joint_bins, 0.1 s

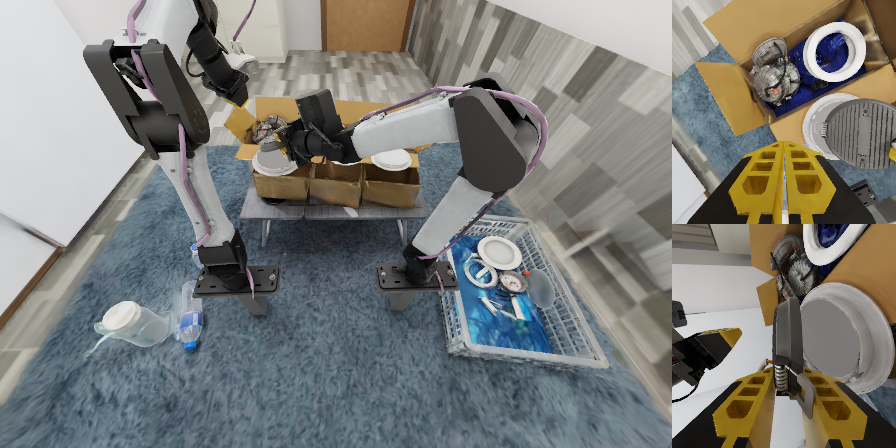R joints 50 85 52 11 2 92, 297 119 456, 62 69 -38, -26 -27 -93, 21. L joints 4 106 120 -85 9 35, 394 232 510, 33 -14 -93, -52 -85 -6, 0. Camera -248 -3 799, 61 -3 -79, -3 -100 2

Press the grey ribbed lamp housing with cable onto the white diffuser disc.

127 130 126 132 126 128 0 128 128 128 128 128 128 0
